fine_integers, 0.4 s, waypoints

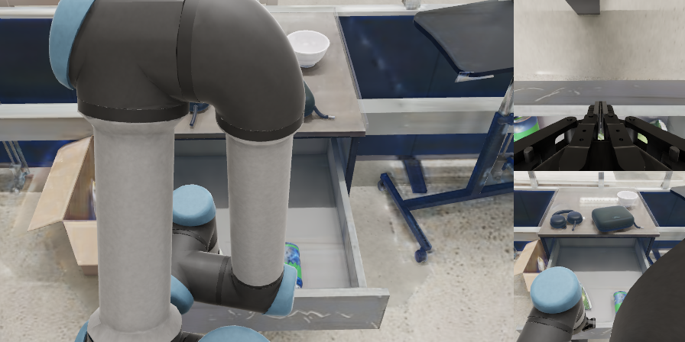R 306 69 -66, 10 -1 -100, 1 100 0, 1. Camera -283 -12 829, 72 -3 -69, -4 -100 0
30560,6898,-6631,215,30448,-72,142

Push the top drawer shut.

30037,6840,-13468,215,30500,-33,0
